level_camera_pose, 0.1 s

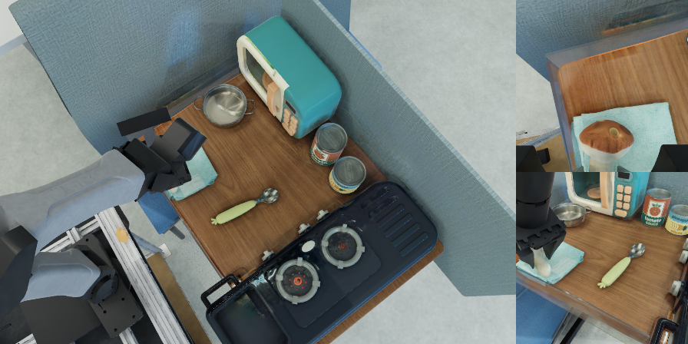R -185 852 253, -19 87 45, 93 2 36, 33. Camera 889, 0 95 30, 100 0 0
R454713313481587545593502536033

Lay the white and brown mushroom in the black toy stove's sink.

R454715314481587545593502536034
